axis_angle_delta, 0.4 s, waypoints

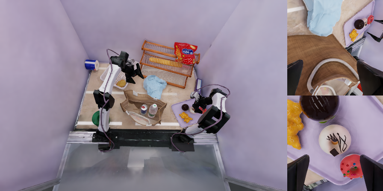R 241 -443 91, 17 32 -93, 86 -50 -1, 82. L 404 59 236, 12 -66 -74, 7 -74 67, 85. Camera -108 49 967, 45 -4 -89, 0 -100 5

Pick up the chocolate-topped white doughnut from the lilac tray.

right position: -0.2 -0.2 -7.0; rotation: -0.01 -0.94 -0.34 0.5
left position: 0.0 0.0 0.0
